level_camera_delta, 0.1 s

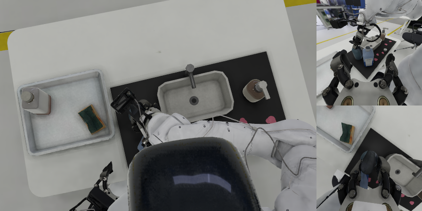R -60 1201 161, -40 84 36, 67 0 74, 42. L -82 1112 -26, 58 8 81, 81 0 -58, 102. Camera 1348, 0 99 15, 100 0 0

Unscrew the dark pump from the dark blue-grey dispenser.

R500493498500500500458 L500477513500503500501
